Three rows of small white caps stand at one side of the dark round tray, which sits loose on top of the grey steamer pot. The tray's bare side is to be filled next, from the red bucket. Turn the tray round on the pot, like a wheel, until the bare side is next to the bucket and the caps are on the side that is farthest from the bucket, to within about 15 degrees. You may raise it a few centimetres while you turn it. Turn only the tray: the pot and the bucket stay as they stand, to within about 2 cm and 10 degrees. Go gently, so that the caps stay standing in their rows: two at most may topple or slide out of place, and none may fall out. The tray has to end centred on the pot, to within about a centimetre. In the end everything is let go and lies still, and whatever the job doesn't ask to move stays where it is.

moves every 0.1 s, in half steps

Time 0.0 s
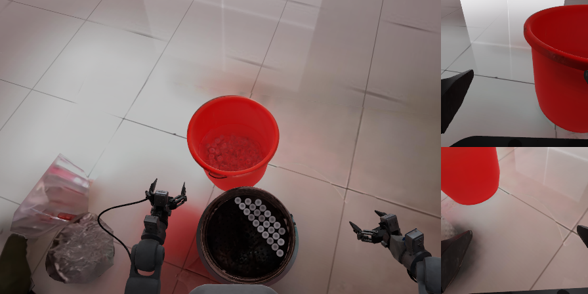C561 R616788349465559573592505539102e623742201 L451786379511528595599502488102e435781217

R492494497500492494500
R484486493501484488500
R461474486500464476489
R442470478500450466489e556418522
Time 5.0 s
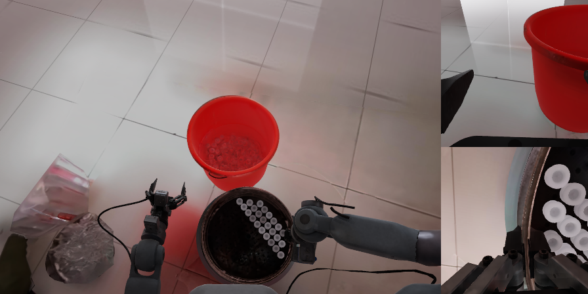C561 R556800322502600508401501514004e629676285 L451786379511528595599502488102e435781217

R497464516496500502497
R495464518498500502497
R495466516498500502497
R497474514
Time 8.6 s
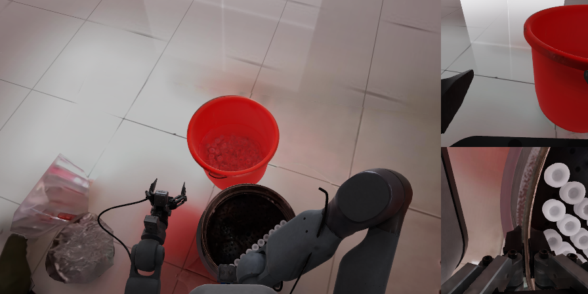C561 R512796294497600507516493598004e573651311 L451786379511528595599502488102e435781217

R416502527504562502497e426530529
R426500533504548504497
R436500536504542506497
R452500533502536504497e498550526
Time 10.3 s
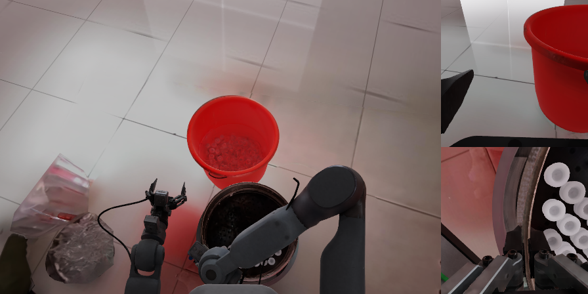C561 R494800304499599515562489578004e565677323 L451786379511528595599502488102e435781217

R495534492504500500497
R500530500506500498497e499564512
R500526500e509578513
R498520496502500500497
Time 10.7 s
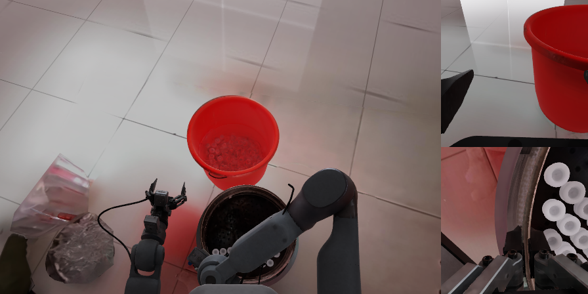C561 R494805304499598518562486577004e565688326 L451786379511528595599502488102e435781217

R498514496
R500510502e506538504
R502508500e512542503
R500504500
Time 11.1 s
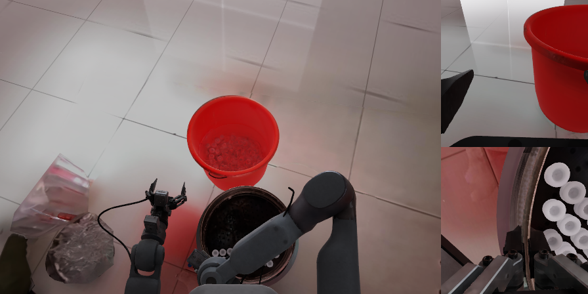C561 R494807303499598519561485578004e566693326 L451786379511528595599502488102e435781217

hold
hold
hold
R500502500502500500514
R500502500502500500513
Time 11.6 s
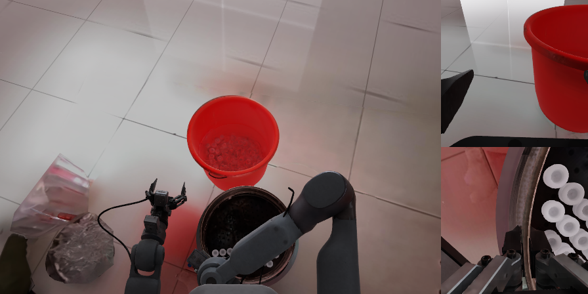C561 R494806304499598520562485577006e566694326 L451786379511528595599502488102e435781217

R502502498500500500510
R502502496
R500502496
hold
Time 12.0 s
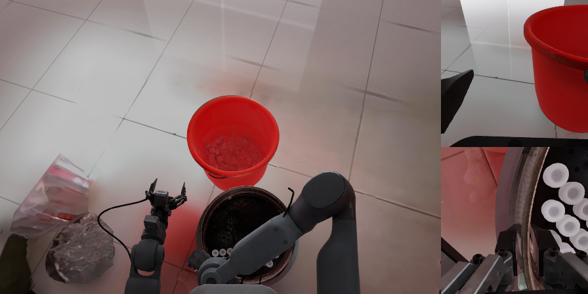C561 R494807304499598520562485577015e566694326 L451786379511528595599502488102e435781217

hold
R500488496
R500478494
R498456494
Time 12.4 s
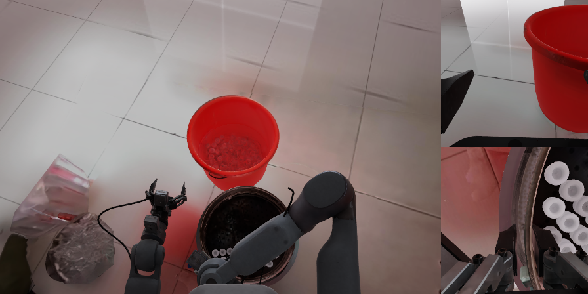C561 R494804302499598519562485577015e566692326 L451786379511528595599502488102e435781217

R498440494
R500424500502496500500
R506416506502492500500
R529426542502480502512
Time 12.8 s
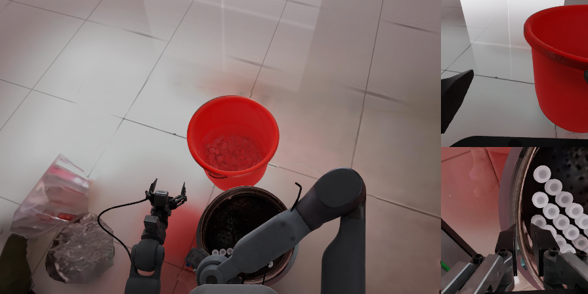C561 R495790303499598519557485581017e571681323 L451786379511528595599502488102e435781217

R551442573502470502512e611416455
R566462590502468500517e602378433
R570476596502464498511
R561486576502476498513
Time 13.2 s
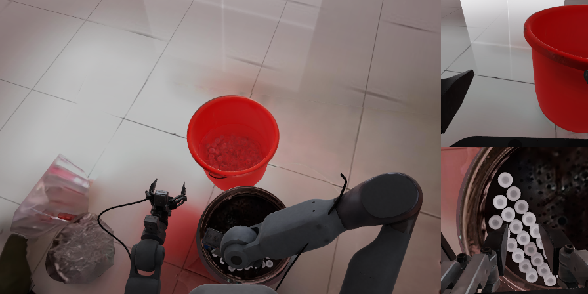C561 R504783317492598518537486592034e586660312 L451786379511528595599502488102e435781217

R554488565504482496508e493388430
R534492536502494496505e494444464
R513496513
hold
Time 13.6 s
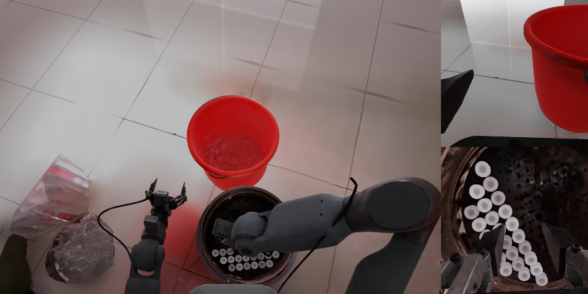C561 R509782323493598518531485594040e585647305 L451786379511528595599502488102e435781217

hold
hold
hold
hold
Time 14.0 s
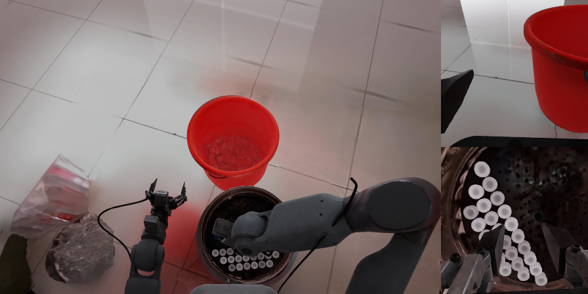C561 R509782323493598518532485594040e585647304 L451786379511528595599502488102e435781217

hold
hold
hold
hold
